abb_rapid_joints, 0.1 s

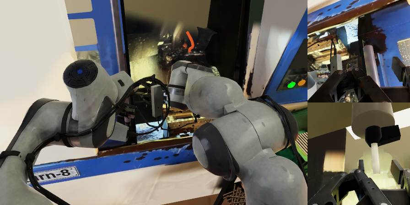R joints 39 31 -10 -101 117 133 -26, 633 293 263, 31 91 -27, 37 15 92, 47. L joints 2 -64 8 -162 6 126 3, 343 269 398, 47 1 -88, -3 100 -1, 50. Camera -122 53 966, 69 15 -71, 21 -98 0
T_ROB_R: MoveAbsJ [38.9,31.2,-10.0,-100.6,117.0,133.3,-26.4], vmax, fine, tool0;
T_ROB_R: g_MoveTo 46.7;
T_ROB_L: MoveAbsJ [1.9,-64.0,8.5,-161.5,6.0,125.9,2.7], vmax, fine, tool0;
T_ROB_L: g_MoveTo 50.0;

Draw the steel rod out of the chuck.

T_ROB_R: MoveAbsJ [39.8,32.8,-9.8,-98.1,117.2,135.8,-25.5], vmax, fine, tool0;
T_ROB_R: g_MoveTo 46.1;
T_ROB_L: g_MoveTo 49.4;
